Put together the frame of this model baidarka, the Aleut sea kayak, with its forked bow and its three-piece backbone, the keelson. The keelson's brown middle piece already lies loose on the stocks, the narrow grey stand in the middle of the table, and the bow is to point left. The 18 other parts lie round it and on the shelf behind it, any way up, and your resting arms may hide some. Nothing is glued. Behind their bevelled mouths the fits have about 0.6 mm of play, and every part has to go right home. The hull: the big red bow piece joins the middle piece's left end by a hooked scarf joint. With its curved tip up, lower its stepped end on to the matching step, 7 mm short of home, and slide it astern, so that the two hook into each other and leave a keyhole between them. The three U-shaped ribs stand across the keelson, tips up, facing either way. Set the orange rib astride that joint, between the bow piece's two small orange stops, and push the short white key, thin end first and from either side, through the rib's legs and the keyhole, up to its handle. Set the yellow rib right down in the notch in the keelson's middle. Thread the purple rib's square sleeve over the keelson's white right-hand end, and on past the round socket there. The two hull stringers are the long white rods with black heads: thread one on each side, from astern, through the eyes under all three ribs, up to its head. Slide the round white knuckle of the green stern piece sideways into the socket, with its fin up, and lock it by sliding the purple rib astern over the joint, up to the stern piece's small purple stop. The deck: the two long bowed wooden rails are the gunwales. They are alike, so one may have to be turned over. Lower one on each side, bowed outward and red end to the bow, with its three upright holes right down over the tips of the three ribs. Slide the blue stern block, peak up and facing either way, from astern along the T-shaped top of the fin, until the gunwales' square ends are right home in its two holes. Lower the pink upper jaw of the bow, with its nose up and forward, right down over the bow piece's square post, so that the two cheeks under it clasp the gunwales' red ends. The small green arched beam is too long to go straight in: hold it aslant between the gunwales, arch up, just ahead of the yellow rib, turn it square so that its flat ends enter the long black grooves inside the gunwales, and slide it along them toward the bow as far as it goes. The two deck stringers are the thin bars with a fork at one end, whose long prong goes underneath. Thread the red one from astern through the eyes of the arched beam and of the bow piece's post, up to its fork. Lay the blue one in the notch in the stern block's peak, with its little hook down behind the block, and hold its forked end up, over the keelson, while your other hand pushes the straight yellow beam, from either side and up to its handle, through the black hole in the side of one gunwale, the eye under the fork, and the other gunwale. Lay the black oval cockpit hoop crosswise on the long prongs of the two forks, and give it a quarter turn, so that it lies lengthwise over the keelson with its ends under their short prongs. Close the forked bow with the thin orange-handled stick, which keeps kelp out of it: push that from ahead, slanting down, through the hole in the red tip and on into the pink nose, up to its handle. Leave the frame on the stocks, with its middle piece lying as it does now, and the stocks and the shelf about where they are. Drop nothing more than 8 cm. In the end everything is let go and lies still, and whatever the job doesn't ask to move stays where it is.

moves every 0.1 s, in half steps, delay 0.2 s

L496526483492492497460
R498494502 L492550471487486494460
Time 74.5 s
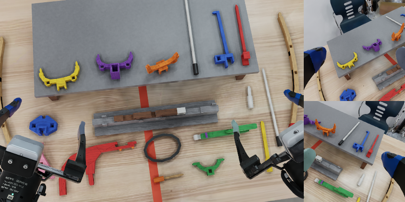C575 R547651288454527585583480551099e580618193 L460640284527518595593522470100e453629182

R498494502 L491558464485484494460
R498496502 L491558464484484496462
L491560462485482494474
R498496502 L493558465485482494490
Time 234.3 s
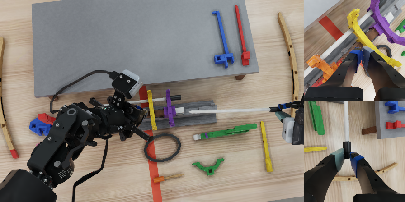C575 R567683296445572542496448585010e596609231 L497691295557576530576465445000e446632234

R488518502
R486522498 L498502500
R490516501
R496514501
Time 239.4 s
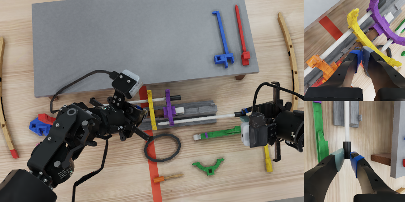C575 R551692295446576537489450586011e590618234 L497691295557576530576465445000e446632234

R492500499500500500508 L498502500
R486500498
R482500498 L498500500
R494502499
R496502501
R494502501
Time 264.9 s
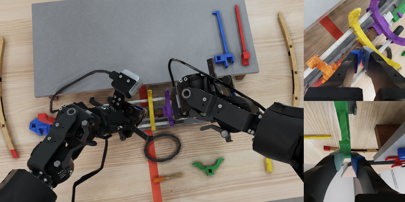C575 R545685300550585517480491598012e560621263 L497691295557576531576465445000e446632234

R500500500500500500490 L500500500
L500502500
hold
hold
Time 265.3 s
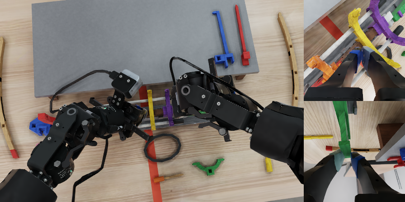C575 R546685300551585516483492598012e559621263 L497691295557576530576465445000e446632234

R502500500 L498504500
R502502500500502498490 L498504500
R501500504 L498502500
R499500508500504500490 L498500500
R500500500500500500490 L498498500
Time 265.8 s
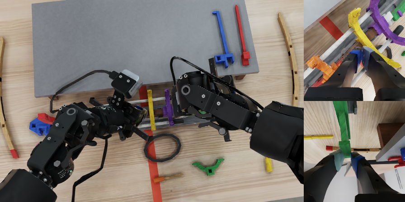C575 R546685300551584515483492598012e559621263 L497691295557576530576465445000e446632234

R500500500
hold
L502500500
hold
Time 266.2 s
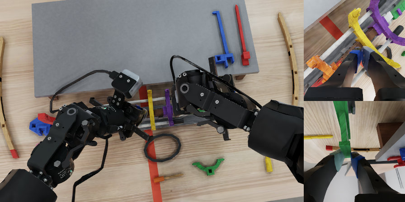C575 R546685301552584515484492598012e558621263 L497691295557576530576465445000e446632234

R500500500500502500490 L502502500
R500500502
R499502504498504500490 L500504500
R499502508498506500490
R497502506 L498502500
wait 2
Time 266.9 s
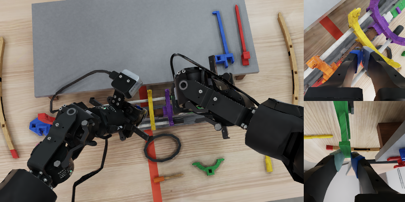C575 R546685301553584513486493599012e557621264 L497691295557576531576465445000e446632234

L500500498
R498500500
R498498500
R498498502
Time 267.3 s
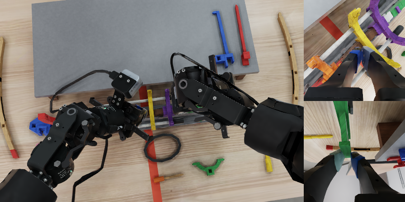C575 R546686301553584513486493599012e557621264 L497691295557576531576465445000e446632234

R499500504500500498490 L502502500
R501500504
R499500504
hold
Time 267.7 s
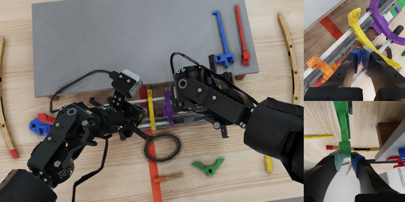C575 R546685302553584513486493599012e556621264 L497691295557576531576465445000e446632234

hold
R498496502 L498502500
R498494502 L498500500
R500494502
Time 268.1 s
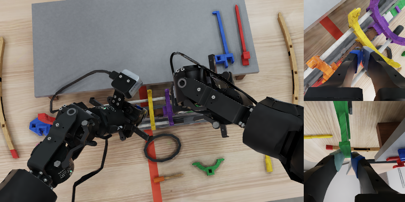C575 R546685302553584513486494599012e556621264 L497691295557576531576465445000e446632234

R500496502
R500496502 L500498498
R500496502
R500496502
R500496502
L500500500
hold
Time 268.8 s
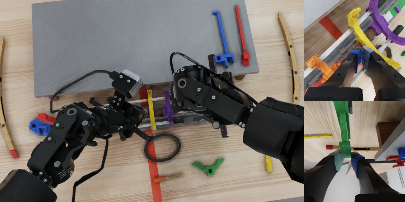C575 R546685302553584513486494599012e556621264 L497691295557576531576465445000e446632234

L500502500
hold
R499500504
R499500506
R499500504 L500504500
hold
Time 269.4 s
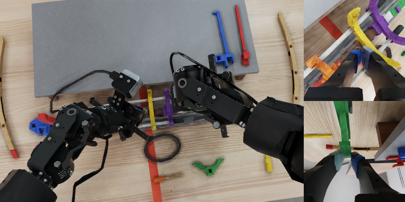C575 R546685302553584513486494599012e556620264 L497691295557576531576465445000e446632234

hold
L498502500
hold
hold
hold
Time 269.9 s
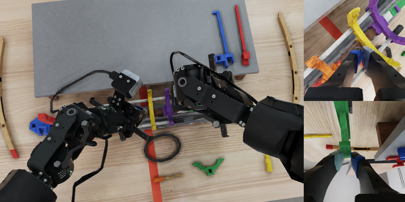C575 R546685302553584513486494599012e556620264 L497691295557576531576465445000e446632234

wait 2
R500500502500502500525
R500500502500502500525
R500502498500500500519
R501506492
R501506492
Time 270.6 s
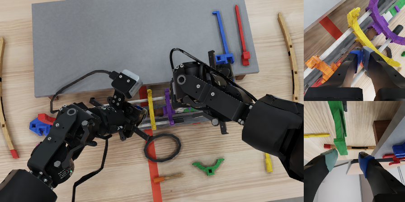C575 R545684303553583514487492599034e556620264 L497691295557576531576465445000e446632234

R501504494
R501504494
R501502496 L500500500
L498498500
hold
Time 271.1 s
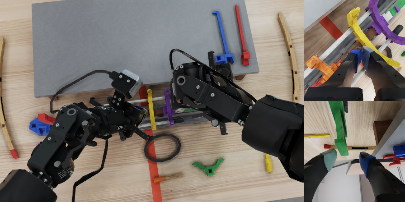C575 R545684303553584514486492599035e556620264 L497691295557576531576465445000e446632234

hold
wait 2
R492472499501500508500
R484444496502500514500
R488454502503500510500
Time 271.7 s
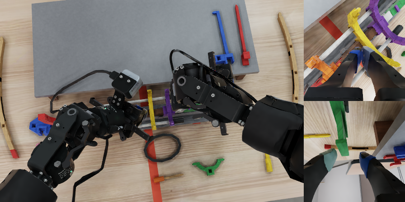C575 R545684302553584513486493599035e557620264 L497691295557576531576465445000e446632234

R485464504504504515500
R484468496503508521500
R481468489503510527500e540470505
R478474485500510530500e542470503
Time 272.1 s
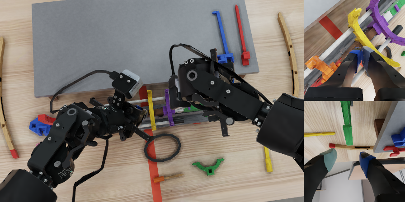C575 R543677300544589512490492599035e562618264 L497691295557576530576465445000e446632234

R480478485502508533500
R478482481503510537500
R477484477503510539500
R478488471501510538500
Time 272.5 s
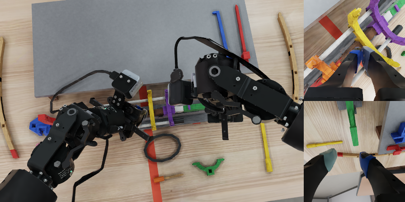C575 R539673297525596510499490599035e570614263 L497691295557576530576465445000e446632234

R477488473501510538500 L502468502
R477488473501510536500 L502438502
R486492482501506522500 L509444509504500497500
R486492482499506522500 L524456517494500501500
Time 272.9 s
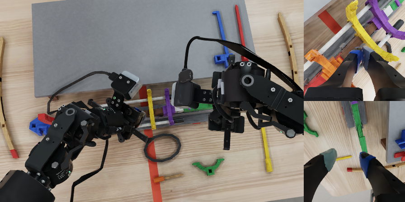C575 R535671292499599510510490599035e579613257 L496689293555579528576466445000e445631235

R479490479500510532500 L529464522477500509500
R479488475501512536500 L544472532472500511500
R480488471501510536500 L546494532472498512500
R483490476500508532500 L530520518483498508500
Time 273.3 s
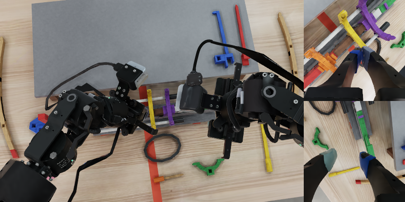C575 R531669288480597511517492598035e585612252 L499683294551584517578463449000e447629239

R488492480499506524500 L517524512
R492494487500506516500 L507526507
R491494489500504514500 L512520504
R493496491500504512500 L518512502503500496500
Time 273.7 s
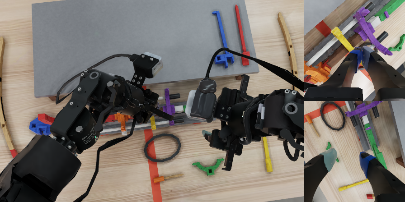C575 R528668284462591513524496597035e591610246 L503687296546589507581462454000e455628246

R493496491500504512500 L512506504
R491494491500504514500 L506502503
R491494491500504516500 L506498503
R491494491502506516500 L506498503
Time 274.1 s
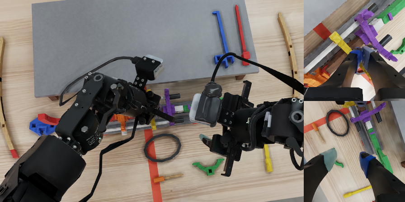C575 R526667281454587515527498596035e593608243 L504689296546588508580462454000e457628246

R493496489500504514500 L506498503
R497498492499502506500 L505498505
L505498505
L504498503
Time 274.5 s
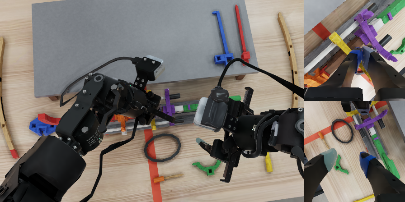C575 R525666279446582516530501595035e594607240 L504690296546588508580462454000e457629246

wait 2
L504498503
L504498503
L506500503498500500500
L509500505
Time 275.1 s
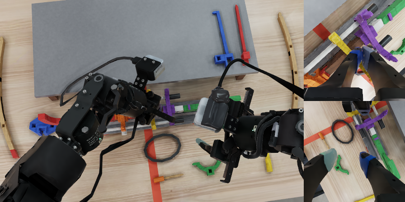C575 R524666279445582517530501595035e594607240 L505690296547588508580462454000e457629246

L509500507
L511498508
L515498506
L513496506
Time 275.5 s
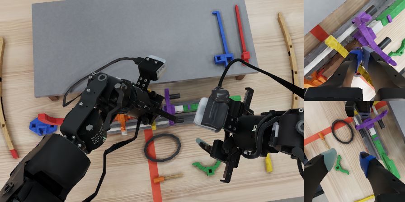C575 R524666279445582517530501595035e594607240 L506691296546588507581461455000e459628247

L513496506
L513496506
L513496506
L513498506
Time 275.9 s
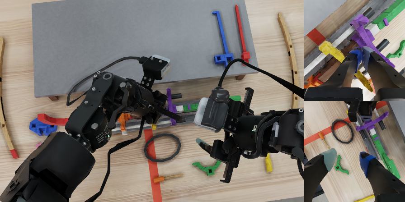C575 R525666279445582517530501595035e594607240 L508691296547588507580461455000e460628248

L513498506
L512498504
L500500500
L500500500
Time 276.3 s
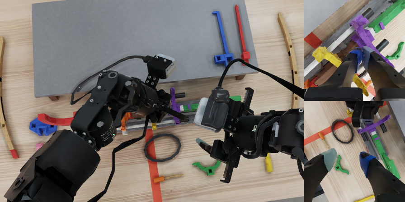C575 R525666279445582517530501595035e594607240 L510691297547588507580461454000e462628249

hold
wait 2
L508498503
L511498506
L512496504
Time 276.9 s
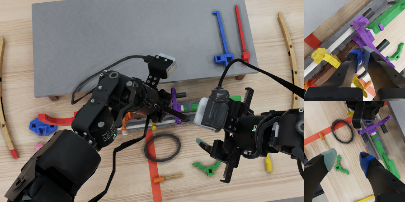C575 R525666279445582517530501595036e594607240 L510691297547588507580461454000e462628249

L512498504
L513498506
L511498506
L510498503500500498500
